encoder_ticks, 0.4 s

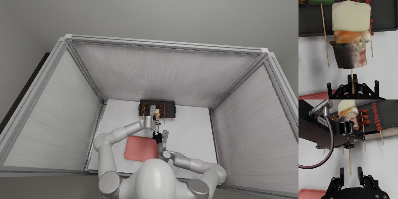R joints 35 38 -85 -121 72 -10 -66, 401 -14 139, 84 26 -48, 13 -95 -29, 28. L joints -65 23 76 -88 -140 25 69, 476 -5 141, 28 -25 -92, -1 -97 26, 3. Camera 77 45 1312, 48 2 -88, 8 -100 2
2445,2482,1086,676,2871,1938,1298,28,1307,2306,2914,1042,451,2331,2837,3

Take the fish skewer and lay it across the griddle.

2429,2465,1117,707,2871,1957,1321,28,1307,2305,2914,1042,451,2331,2837,0
